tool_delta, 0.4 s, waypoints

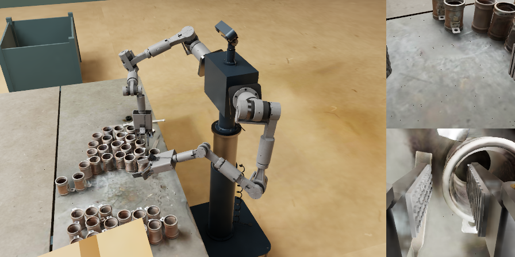R -261 1184 1594, 0 100 1, -100 0 1, 26. L -260 1095 1274, -91 40 13, 14 -2 99, 81. Base. Camera 1260, 0 56 83, 100 0 0

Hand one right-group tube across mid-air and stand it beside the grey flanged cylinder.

R500500501500500500474 B500500500
